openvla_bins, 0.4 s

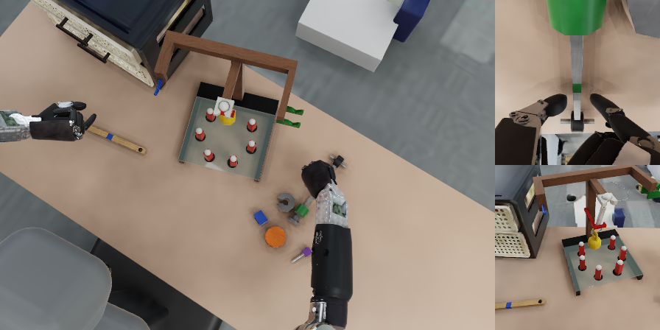R 189 36 1108, 29 -19 94, -79 -60 13, 25, tips 23 25 160, 9 59 150, -2 34 79, -16 33 80, -26 24 71. L -371 -126 1053, 60 -49 64, 72 68 -15, 25, tips -23 25 160, -10 59 148, 2 34 81, 17 32 80, 27 23 72. Camera 1097, 1 -23 -97

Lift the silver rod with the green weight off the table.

128 128 128 128 128 128 0 128 135 126 128 121 126 128 128 128 128 128 128 128 128 128 128 128 128 128 128 128 77 128 128 128 128 128 128 128 128 128 128 128 128 128 128 128
